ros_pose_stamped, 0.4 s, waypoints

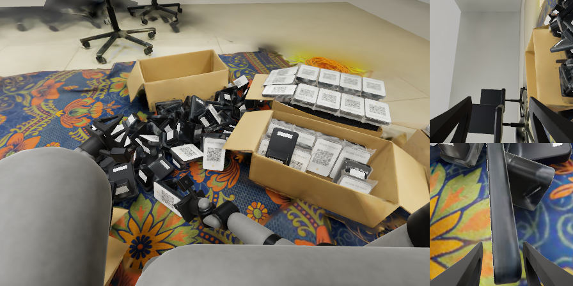R 443 179 64, 42 68 -61, 76 -63 -18, 40. L 558 342 345, 86 -51 8, 7 -4 -100, 56. Base. Camera 64 61 779, 69 0 -72, 1 -100 2
right_pose: {position: {x: 0.4433, y: 0.1794, z: 0.0640}, orientation: {x: -0.828, y: -0.344, z: -0.360, w: 0.259}}
right_gripper: {position: 0.0404}
left_pose: {position: {x: 0.5578, y: 0.3418, z: 0.3447}, orientation: {x: -0.333, y: 0.590, z: -0.638, w: 0.366}}
left_gripper: {position: 0.0560}
base: {forward: 0.0000, left: 0.0000, turn_left: 0.000}

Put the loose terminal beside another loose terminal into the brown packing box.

right_pose: {position: {x: 0.4381, y: 0.1828, z: 0.0640}, orientation: {x: -0.830, y: -0.344, z: -0.356, w: 0.256}}
right_gripper: {position: 0.0000}
left_pose: {position: {x: 0.5564, y: 0.3405, z: 0.3436}, orientation: {x: -0.334, y: 0.591, z: -0.637, w: 0.366}}
left_gripper: {position: 0.0563}
base: {forward: 0.0000, left: 0.0000, turn_left: 0.001}
